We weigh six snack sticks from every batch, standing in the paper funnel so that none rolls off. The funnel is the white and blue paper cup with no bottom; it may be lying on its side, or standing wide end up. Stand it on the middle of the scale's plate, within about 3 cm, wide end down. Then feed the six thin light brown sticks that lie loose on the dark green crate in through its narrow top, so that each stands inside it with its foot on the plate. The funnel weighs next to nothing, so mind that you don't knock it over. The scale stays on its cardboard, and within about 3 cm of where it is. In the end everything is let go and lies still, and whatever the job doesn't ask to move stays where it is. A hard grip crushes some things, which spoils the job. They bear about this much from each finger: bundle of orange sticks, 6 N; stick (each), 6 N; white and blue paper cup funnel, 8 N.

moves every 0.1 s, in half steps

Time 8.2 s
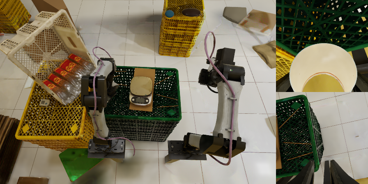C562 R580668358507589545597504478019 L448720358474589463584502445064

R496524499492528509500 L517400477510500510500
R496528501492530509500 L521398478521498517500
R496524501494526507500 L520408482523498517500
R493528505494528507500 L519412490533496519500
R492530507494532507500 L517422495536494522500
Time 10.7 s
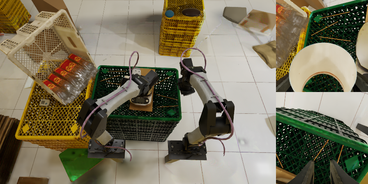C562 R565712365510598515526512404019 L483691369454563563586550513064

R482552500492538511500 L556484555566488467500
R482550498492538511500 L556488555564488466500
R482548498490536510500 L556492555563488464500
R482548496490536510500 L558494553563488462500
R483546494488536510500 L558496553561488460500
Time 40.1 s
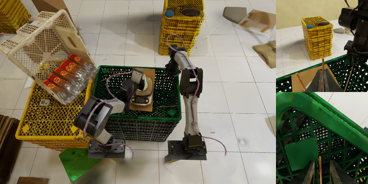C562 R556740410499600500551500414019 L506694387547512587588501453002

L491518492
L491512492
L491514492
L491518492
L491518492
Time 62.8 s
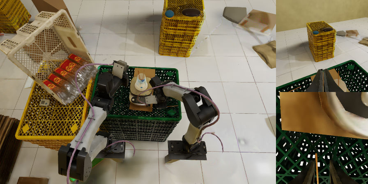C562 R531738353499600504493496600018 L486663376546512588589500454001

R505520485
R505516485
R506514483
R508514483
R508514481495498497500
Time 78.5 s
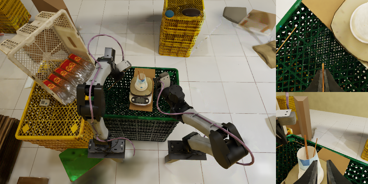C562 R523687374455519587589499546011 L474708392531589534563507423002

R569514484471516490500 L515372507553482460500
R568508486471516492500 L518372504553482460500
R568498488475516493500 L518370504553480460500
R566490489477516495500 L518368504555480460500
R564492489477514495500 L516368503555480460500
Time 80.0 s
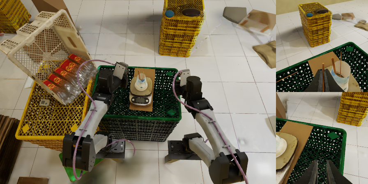C562 R553689370485554583598501518011 L485677379550529581585499448002

R517484495495504497500 L494404491531486488500
R515482497 L491412492529486490500
R515482497498504498500 L491420492526488491500
R515482497499504496500 L491424492526488491500
R513480499 L491424492526488491500
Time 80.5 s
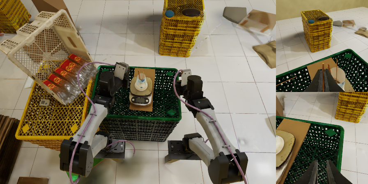C562 R554689370487556582599500516011 L487673377549523584587498450002

R513478499498504498500 L491424492526490491500
R513478499 L487426495526490493500
R511480498 L486430497524490495500
R511480498 L486434499524492495500
R509482498 L486436497521492496500
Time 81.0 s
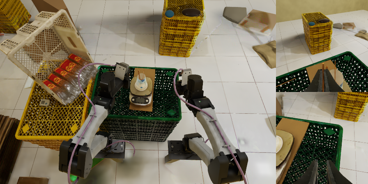C562 R555689370488558581599500515011 L488671376549521585587497451002

R508480500 L486436497521492496500
R504482499 L486436497521492496500
R502488498 L488442500519494496500
R500494498 L494456501515496497500
R500496498 L495472503509498498500
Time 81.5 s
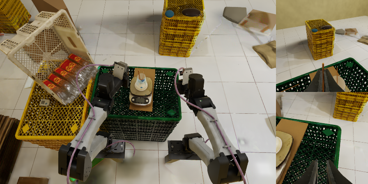C562 R556687370489558581599499514011 L486666376546514588588500453002

R500494500 L497480504
R500494500 L500484502
R500496500 L500490500
hold
hold
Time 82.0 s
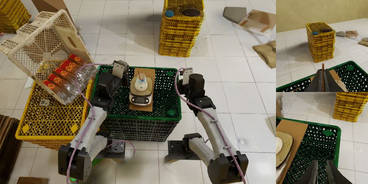C562 R556687370489557581599499514011 L486663376546511588588500453002

L500504498
L500504500
hold
L500504500
L500504500
L500504500
L500504500
L500504500
L525500515
L550496533
L557494538
L560492545
L560490547504494499500
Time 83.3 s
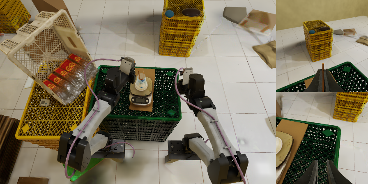C562 R556687370489557581599499514011 L496664381548514587587500452002

L556488544505494497500
L553510542505494497500
L547528538505494497500
L537528530505496497500
L521546517505496497500
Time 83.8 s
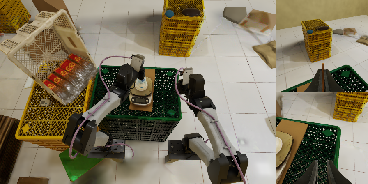C562 R556687370489557581599499514011 L506668388547514587588500452002

L504556503507496497500
L501564496
L501584494
L501576494
L500572492
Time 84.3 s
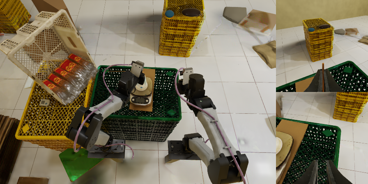C562 R556686370489557581599499514011 L506681388546513588589500454002

L501548494
L501536494
L501530494
L502540492
L502546492
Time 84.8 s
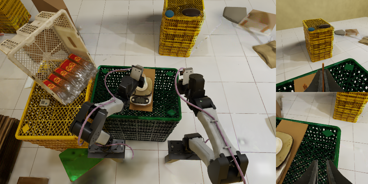C562 R556686370489557582599499514011 L505687387546511588589500454002

L502540492
L502536492
L502536492
L500538492
L500538492
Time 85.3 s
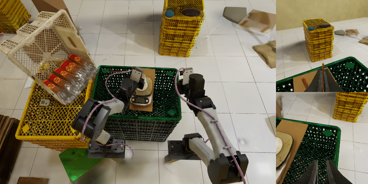C562 R556686370489557582599499514011 L505690387546510588589500454002

L500532490
L502526492
L502522492
L502524492
L502526492
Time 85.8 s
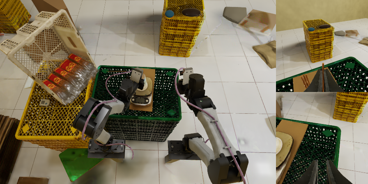C562 R556686370489557582599499514011 L505691387546509588589500454002

L502526492
L501524494
L499514496
L500504498
hold
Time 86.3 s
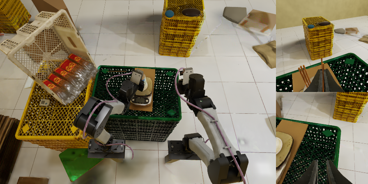C562 R556686370489557582599499514011 L505694386546512588589500454002

hold
hold
hold
L500500500500500500509
L500500500500500500509
L500500500500500500506
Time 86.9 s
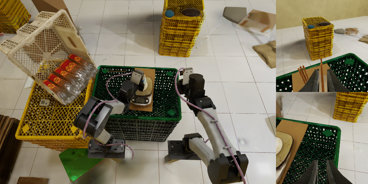C562 R556686370489557582599499514011 L505694386546511588589500454010

L500500500
hold
hold
L485496474
L472492449
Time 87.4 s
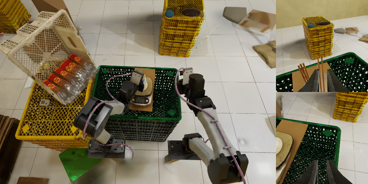C562 R556686370489557582599499514011 L504695384546512588589500454010

L470486447
L458486465499506506540
L448506485493510515540
L447530499484518529523
L462540504478528538500
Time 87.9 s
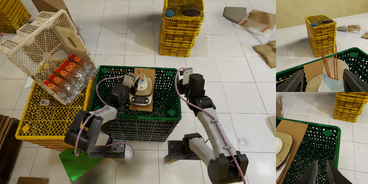C562 R556686370489557582599499514011 L493694380545516588588505453050

L484540507475536542500
L493530513475540542500
L493530513475540542500
L489540514473540543500
L485552513471540543500
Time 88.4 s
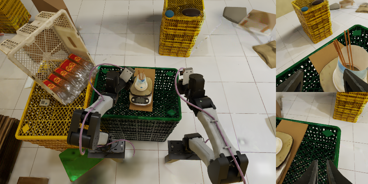C562 R556686370489557582599499514011 L489697387552538576576520438050

L483554513469540543500
L481552510469540541500
L481548510471538541500
L478546510471538539500
L476546509470536539500
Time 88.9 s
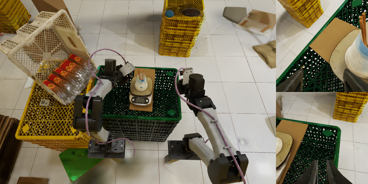C562 R556686370489557582599499514011 L484704395552562559556528422050

L473544511470536539500
L472544508470536539500
L470544506470534539500
L464546505467532540500
L463546502467530542500
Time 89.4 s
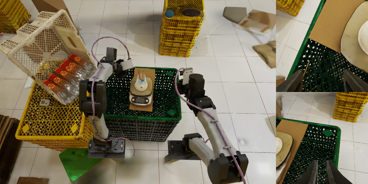C562 R556686370489557582599499514011 L481711404544580541532529410050

L461544502467530542500
L462544498467528542500
L462542494465528542500
L465540491465530542500
L468538487463530541500
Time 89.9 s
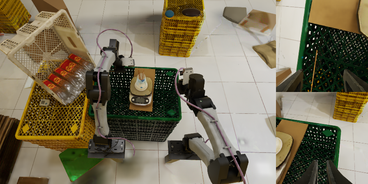C562 R556686370489557582599499514011 L475717413527593526511524404050

L473538482462530543500
L476536477461530541500
L479528465465522532500
L478526459468516524500
L478522457472512519500
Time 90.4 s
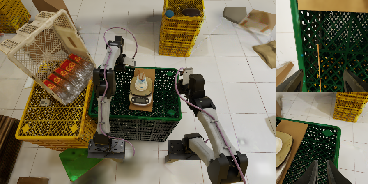C562 R556686370489557582599499514011 L472722417510599514493514401050

L484520468476510516500
L489520475479508512500
L491520474478508510500
L493520474478508510500
L491520474478508510500
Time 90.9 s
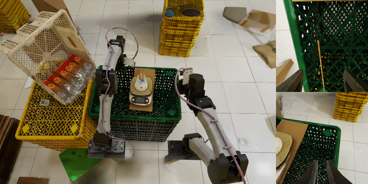C562 R556686370489557582599499514011 L471725419504599510488511401050

L495516466478506508500
L496510462480504506500
L496504460481502502500
L497502465483502503500
L497502467484502501500
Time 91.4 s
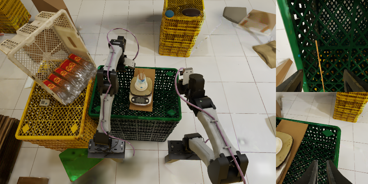C562 R556686370489557582599499514011 L470726419501600508486508401051

L497502467485502501500
L498504471485500501500
L499506475488500500500
L500504482490500500500
L500504490
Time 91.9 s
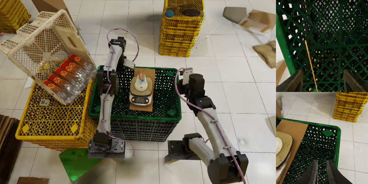C562 R556686370489557582599499514011 L470726415500600502486502401051

L501502496
hold
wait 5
L509518508
L512532513
L513538515
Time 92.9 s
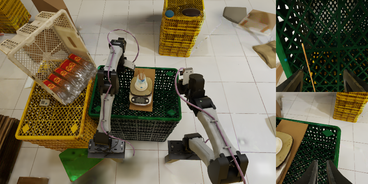C562 R556686370489557582599499514011 L470729415500600499486499401051

L513540517
L510530519
L508520520508500500500
L507518518506498499500
L506522511
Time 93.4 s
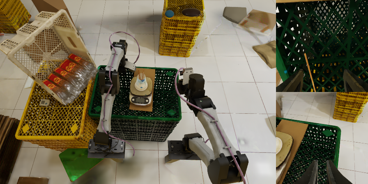C562 R556686370489557582599499514011 L472734417500600501485501401051

L504524509
L505522507
L503524505
L503526505
L504522503
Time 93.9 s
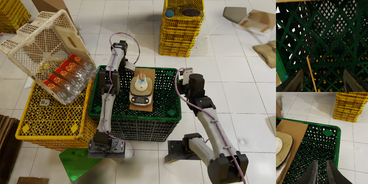C562 R556686370489557582599499514011 L472736418501600502485502401051

L504518503
L504512503
L504508503
L504508501
L504508501
L502508500
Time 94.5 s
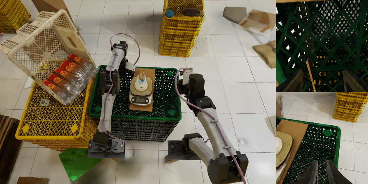C562 R556686370489557582599499514011 L472738418501600501485501401051

L502504500
L500504500
L500504500
L500504500
L500504500
L500504500
L500504500
L500504498
L500504498
L500504498
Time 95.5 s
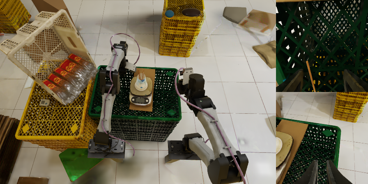C562 R556686370489557582599499514011 L472738418500600501486501401051

L500504498498500500468
L500504498498500500468
L502504500500500500482
L502504502
hold
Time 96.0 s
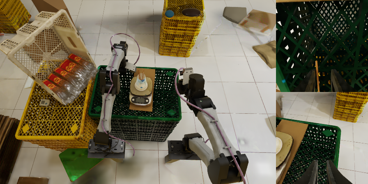C562 R556686370489557582599499514011 L472738418501600501486501401019

hold
L500502500
L500500500
L500500500500502500486
L500500500500502500486
L500500502500502500494
hold
